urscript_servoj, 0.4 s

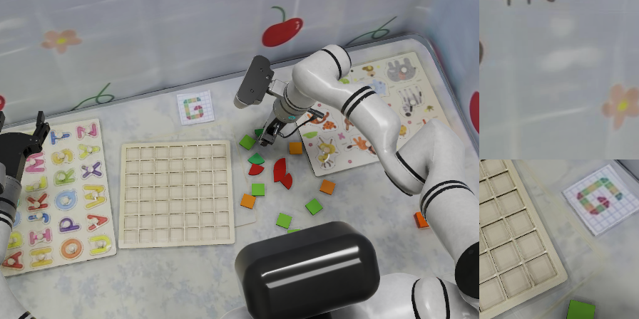R joints 61 110 -92 -40 -137 -74 146, 455 -108 29, 16 21 -96, 79 -61 0, 24. L joints -11 -118 50 87 112 56 -121, 513 327 221, 93 -26 -27, -27 -96 -1, 64. Camera -47 97 1212, 36 -11 -93, -28 -96 0
servoj([1.0582, 1.9246, -1.6132, -0.7047, -2.3922, -1.2959, 2.5559]) # right
rq_move(161) # right
servoj([-0.1992, -2.0581, 0.8746, 1.5227, 1.9613, 0.9774, -2.1106]) # left
rq_move(0) # left

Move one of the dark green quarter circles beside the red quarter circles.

servoj([0.9030, 1.9879, -1.6579, -1.0679, -2.5747, -1.4279, 3.0292]) # right
rq_move(177) # right
